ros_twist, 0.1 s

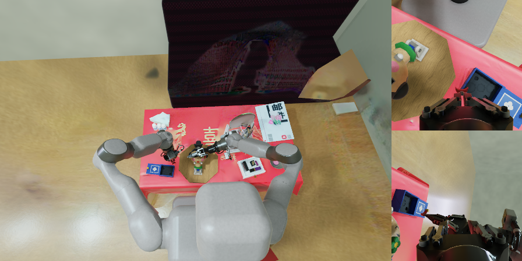R 402 77 280, -21 94 -28, -18 25 95, 38. L 408 196 158, -16 -5 -99, -45 89 3, 4. Camera 37 33 1491, 41 0 -91, -3 -100 -2

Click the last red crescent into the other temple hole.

right_twist: {linear: {x: -0.015, y: 0.017, z: 0.002}, angular: {x: 0.19, y: 0.48, z: -0.24}}
right_gripper: {position: 0.039}
left_twist: {linear: {x: 0.033, y: -0.082, z: 0.129}, angular: {x: -0.13, y: 0.33, z: 0.42}}
left_gripper: {position: 0.000}
